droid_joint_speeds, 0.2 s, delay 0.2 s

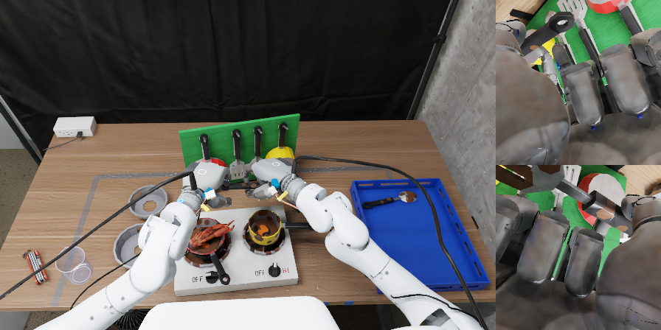R joints -43 -43 -30 -126 -39 -18 27, 546 -21 198, 22 37 -90, -97 -3 -25, 15, tips -59 -151 230, -56 -174 230, -30 -144 134, -9 -147 130, 10 -154 122. L joints 43 42 41 -142 71 37 -46, 503 34 237, 32 -15 -94, 95 7 31, 32, tips -62 147 224, -61 188 225, -30 153 127, -9 155 123, 10 161 115. Camera -88 3 1013, 66 -3 -75, -4 -100 0

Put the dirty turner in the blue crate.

[0.00, 0.00, 0.00, 0.00, 0.00, 0.00, 0.00, 1.00, 0.000, 0.000, 0.000, 0.000, 0.000, 0.000, 0.000, 0.000, 0.000, 0.000, 0.000, 0.000, 0.000, 0.000, 0.000, 0.22, 0.17, -0.12, -0.21, -0.01, 0.06, 0.04, 0.64, 0.000, 0.000, 0.000, 0.000, 0.000, 0.000, 0.000, 0.000, 0.000, 0.000, 0.000, 0.000, 0.000, 0.000, 0.000]
